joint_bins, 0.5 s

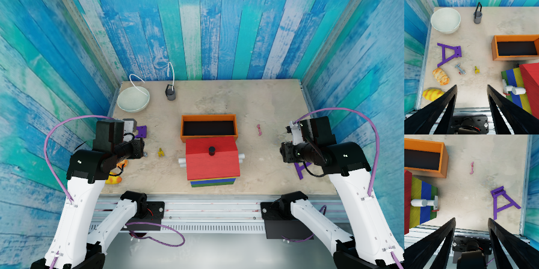R joints 12 48 63 -77 4 5, 180 -277 230, 47 3 -88, 11 -99 3, 51. L joints -10 45 62 -70 -4 -8, 197 284 247, 61 -3 -79, -1 -100 3, 51. Camera -108 22 852, 49 3 -87, 1 -100 -2

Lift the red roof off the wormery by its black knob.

128 128 128 128 128 129 141 120 135 133 112 130 128 141
